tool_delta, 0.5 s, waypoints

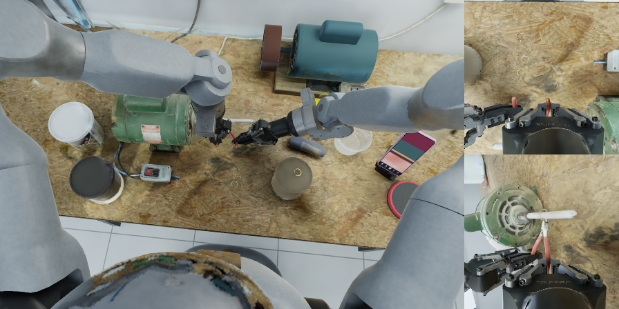R 11 830 344, -84 55 -4, 54 82 -16, 8. L -44 832 338, 4 100 -7, -100 4 7, 9. Camera 941, 0 94 34, 100 0 0

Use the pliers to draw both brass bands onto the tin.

R498496500499502501492 L502493499500501497491
